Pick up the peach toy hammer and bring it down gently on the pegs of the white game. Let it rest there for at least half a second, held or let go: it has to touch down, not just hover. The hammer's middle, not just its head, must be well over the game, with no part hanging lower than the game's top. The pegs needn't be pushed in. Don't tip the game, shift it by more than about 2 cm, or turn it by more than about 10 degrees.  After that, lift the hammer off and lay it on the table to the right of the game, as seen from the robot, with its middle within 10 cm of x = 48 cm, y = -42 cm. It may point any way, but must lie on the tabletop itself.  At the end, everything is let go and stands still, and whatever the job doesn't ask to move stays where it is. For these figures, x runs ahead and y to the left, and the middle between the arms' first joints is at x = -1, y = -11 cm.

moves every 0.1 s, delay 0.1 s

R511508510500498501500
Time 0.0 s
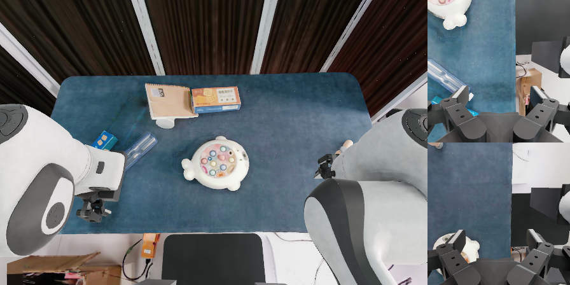C565 R563641278502600499497499400085e556556162 L435642283500600498494498400085e431557166

R522516521500496502500
R540529536498492503500
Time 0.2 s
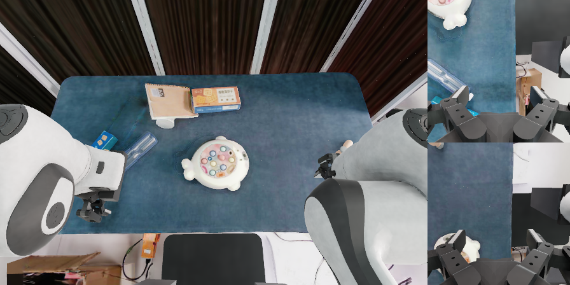C565 R564641280501600500498501400085e556556163 L435642283500600498494498400085e431557166

R554541547496488504500
R564549556494484505500
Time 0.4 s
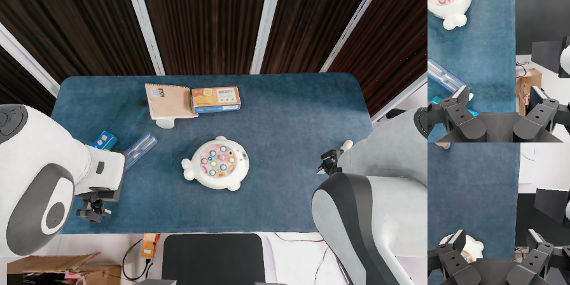C565 R570645285499600502502502400085e557553169 L435642283500600498494498400085e431557166

R567552561493482505500
R568553564493480505500
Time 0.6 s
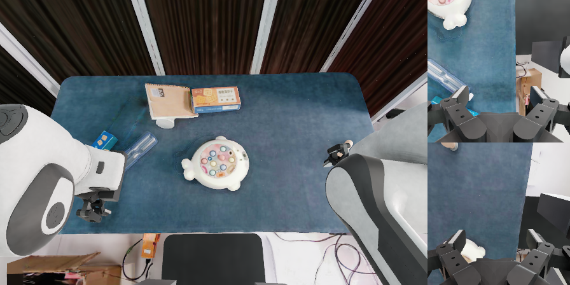C565 R580651292495600501511501401085e560550181 L435642283500600498494498400085e431557166

R566553565493479506500
R562551566494478508500
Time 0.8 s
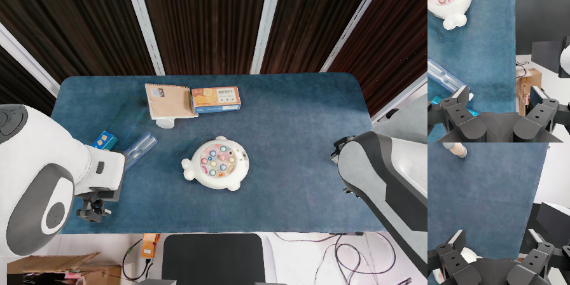C565 R590658300493600497520499402085e563549196 L435642283500600498494498400085e431557166

R561550566495477508500
R561550566495478508500
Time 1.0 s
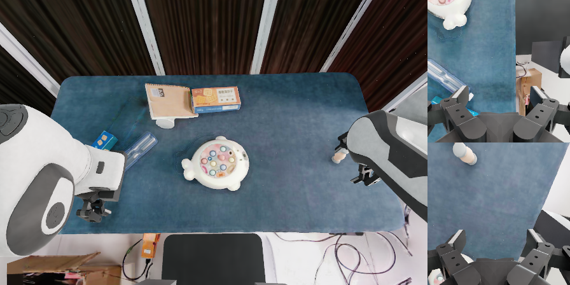C565 R599665308489599495531498405085e565551211 L435642283500600498494498400085e431557166

R562550565495478508500
R562550564495479509500
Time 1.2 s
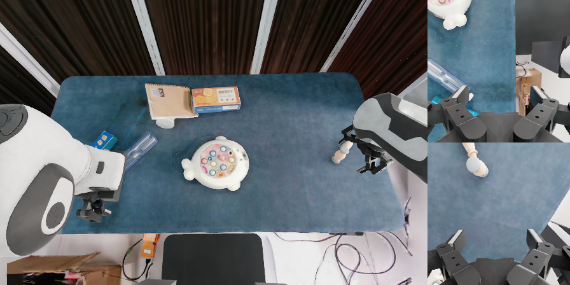C565 R608671316487599492541498409085e568555226 L435642283500600498494498400085e431557166

R562550564495479509500
R559549563496481508500
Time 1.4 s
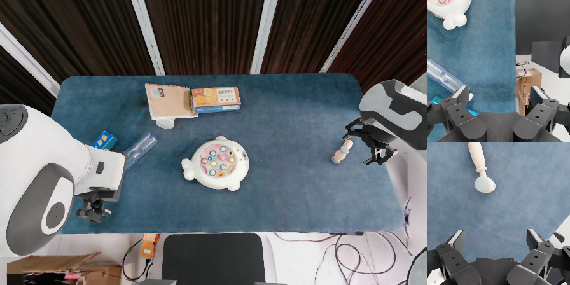C565 R617678324485598489550498413085e572562238 L435642283500600498494498400085e431557166

R556548562496483508500
R546542555497487507500
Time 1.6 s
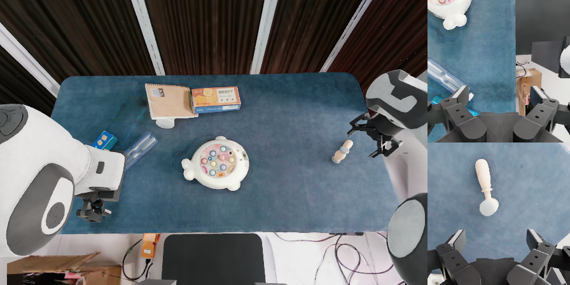C565 R626684332483598486557498418085e577571249 L435642283500600498494498400085e431557166

R538536547498490506500
R523524533499494505500
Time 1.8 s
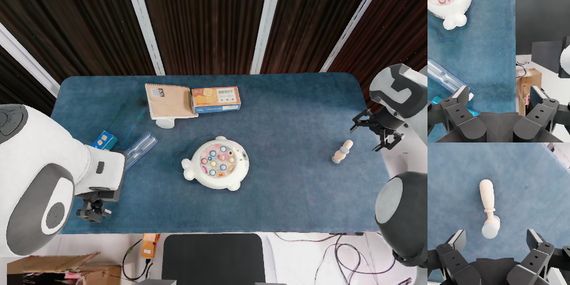C565 R632688337482597484560498420085e580578255 L435642283500600498494498400085e431557166

R511513521500496504500
R502505512500497504500
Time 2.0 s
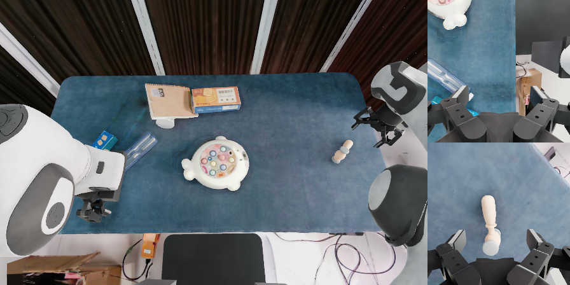C565 R637693342482597483562498422085e584586260 L435642283500600498494498400085e431557166

R497500507500498504500
R496499504501498504500
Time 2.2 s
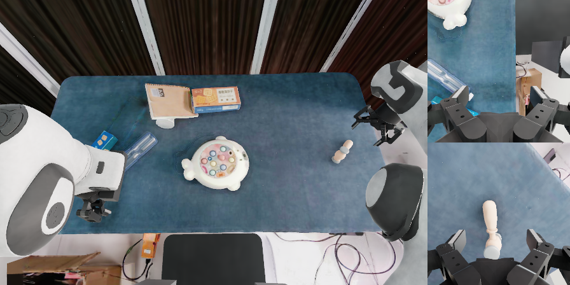C565 R637693343482597482563498422085e585588260 L435642283500600498494498400085e431557166

R497501503501498504500
R499503501500499503500
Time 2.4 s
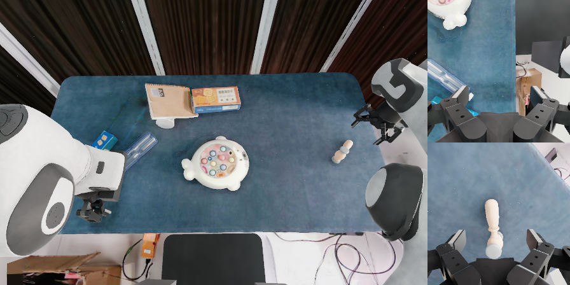C565 R636692343481597483564499423085e585588260 L435642283500600498494498400085e431557166

R500504500
R501504501
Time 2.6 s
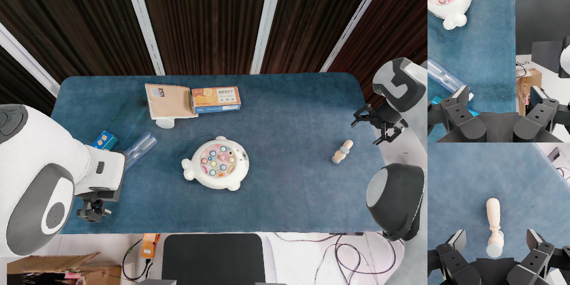C565 R636693343479596483564500423085e586588261 L435642283500600498494498400085e431557166

R500503502
hold
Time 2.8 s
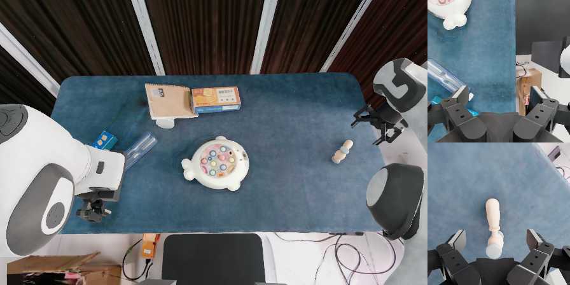C565 R636693343479596482564500423085e586589261 L435642283500600498494498400085e431557166

hold
R499498500
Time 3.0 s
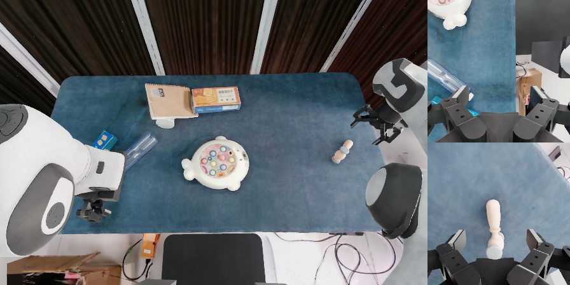C565 R636694344479596482564500423085e586590261 L435642283500600498494498400085e431557166

R500498499
R500498499
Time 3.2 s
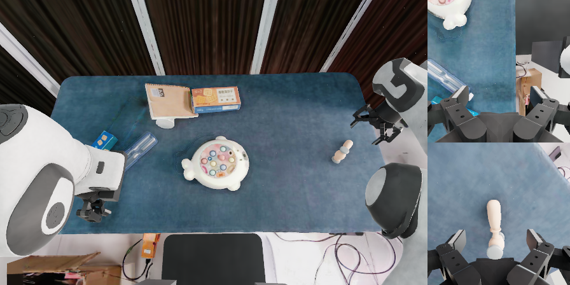C565 R636694344479596482564500423085e586590261 L435642283500600498494498400085e431557166

R500499498
R500499498
R500499498
R500499498
R498512499500498500473
R495525499500496500473
